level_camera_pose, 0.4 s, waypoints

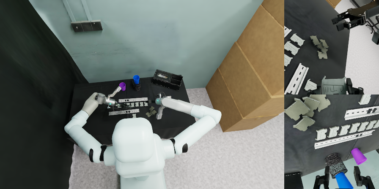R 36 1176 641, -52 75 41, -85 -44 -28, 46. L -144 1182 593, 88 48 -6, 31 -66 -69, 47. Camera 1336, -2 85 52, 100 2 0
R509794410448575541415456472046 L464795398588548494531434431047

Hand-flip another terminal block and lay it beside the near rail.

R515804415466593516406465505047 L460805394577563495528459413036
